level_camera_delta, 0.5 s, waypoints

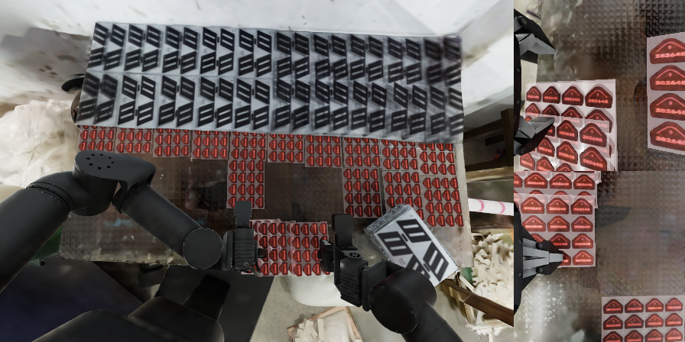R 208 733 -108, 0 98 17, 100 0 2, 0. L -43 745 -137, -5 97 -25, 100 5 -1, 96. Camera 751, 0 99 17, 100 0 0

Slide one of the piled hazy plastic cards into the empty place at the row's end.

R530498497499501498500 L500497503501500501498
